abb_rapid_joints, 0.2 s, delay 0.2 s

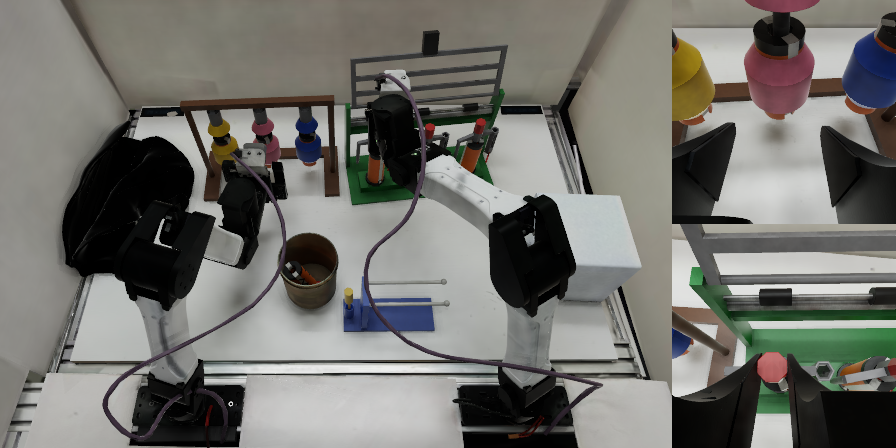R joints 31 113 90 -1 21 11, 520 -65 196, 92 11 -38, 11 -99 -2, 20. L joints -17 112 43 64 -13 -2, 487 193 105, 99 -7 -8, -7 -100 1, 73. Camera -178 14 954, 52 1 -85, 0 -100 -2
T_ROB_R: MoveAbsJ [30.6,112.9,89.5,-1.2,21.4,10.7], vmax, fine, tool0;
T_ROB_R: g_MoveTo 20.1;
T_ROB_L: MoveAbsJ [-17.5,112.2,43.1,63.9,-13.3,-2.1], vmax, fine, tool0;
T_ROB_L: g_MoveTo 73.2;

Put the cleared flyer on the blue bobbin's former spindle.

T_ROB_R: MoveAbsJ [30.6,114.4,89.3,-1.5,21.5,10.6], vmax, fine, tool0;
T_ROB_R: g_MoveTo 0.4;
T_ROB_L: g_MoveTo 73.4;
